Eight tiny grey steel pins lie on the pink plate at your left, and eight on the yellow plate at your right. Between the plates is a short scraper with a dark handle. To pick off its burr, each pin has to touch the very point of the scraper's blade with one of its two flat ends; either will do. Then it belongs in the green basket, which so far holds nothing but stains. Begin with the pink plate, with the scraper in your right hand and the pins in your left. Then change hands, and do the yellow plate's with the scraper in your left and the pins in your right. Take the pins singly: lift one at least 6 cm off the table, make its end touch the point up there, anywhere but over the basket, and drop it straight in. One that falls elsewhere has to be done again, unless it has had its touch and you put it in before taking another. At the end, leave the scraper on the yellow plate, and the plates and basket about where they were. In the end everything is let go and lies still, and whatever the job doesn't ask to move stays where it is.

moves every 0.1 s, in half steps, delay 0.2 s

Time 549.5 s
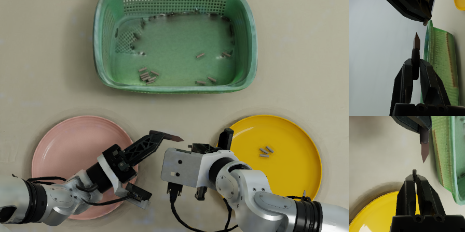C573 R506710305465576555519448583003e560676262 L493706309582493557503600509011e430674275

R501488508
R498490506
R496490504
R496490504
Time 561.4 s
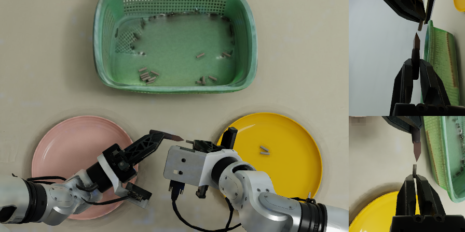C573 R507709305463573558522446581004e561676261 L493706309582493557503600509011e430674275

hold
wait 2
L500502504
L502504506
L502504506
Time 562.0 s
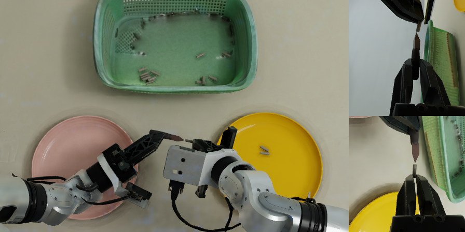C573 R507708306462572558522446581004e561676261 L493706309582493557503600509011e430674275

L504502502
L504500502
L506500500
L506500500
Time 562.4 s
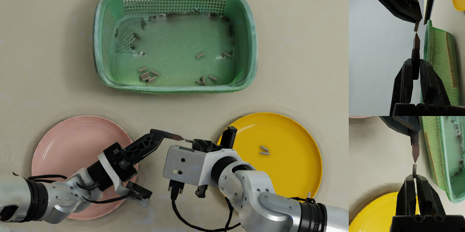C573 R507708306463572558522446581004e561676261 L493707310582493556502599510011e431674275

L504500500
hold
hold
hold
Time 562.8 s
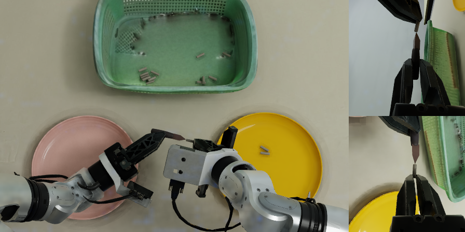C573 R507708306463572559522446581004e561676261 L494707310582493557502599510011e431674276

R506500498 L500498496
R514502495 L496496494
R524500518 L494496494
R529498542 L492500499
R532496570498504500497
